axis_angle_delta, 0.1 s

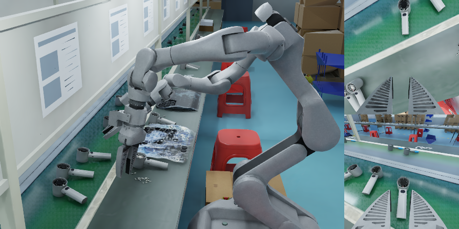R 707 87 130, 76 31 -58, 38 -92 1, 51. L 506 534 185, 19 11 -98, -39 -90 -18, 41. Camera 157 1777 865, 13 -93 -34, -99 -14 0

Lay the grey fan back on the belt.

done
